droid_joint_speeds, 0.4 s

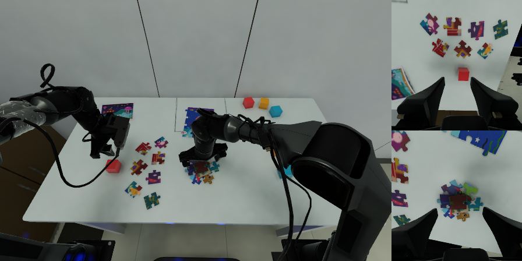R joints 46 117 -82 -2 55 32, 283 -20 59, 2 2 -100, 27 -96 -1, 100. L joints -2 96 -66 -1 64 86, 310 288 127, -1 0 -100, -100 -2 1, 56. Camera 9 0 617, 60 1 -80, 0 -100 -1

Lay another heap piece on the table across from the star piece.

[0.00, 0.00, 0.00, 0.00, 0.00, 0.01, 0.00, 0.00, 0.00, 0.00, 0.00, 0.00, 0.00, 0.44]
